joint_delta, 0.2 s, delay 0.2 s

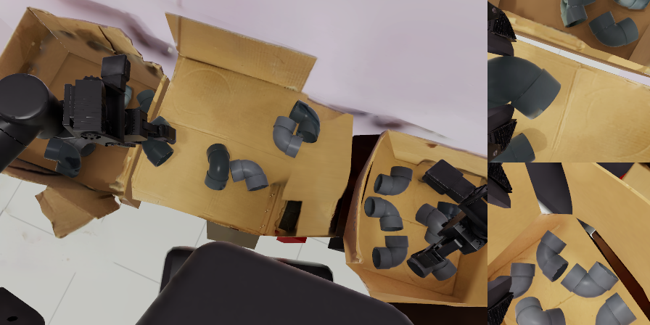R joints -79 -85 94 -126 -76 81 14, 200 -372 125, -25 8 -97, 65 -72 -23, 80. L joints -34 64 -43 -103 141 50 66, 376 269 116, 10 -15 -98, 14 -98 16, 60. Camera 161 28 864, 24 3 -97, 11 -99 0

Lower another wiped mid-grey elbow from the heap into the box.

R482547467535160499169501 L514537510514507498484459
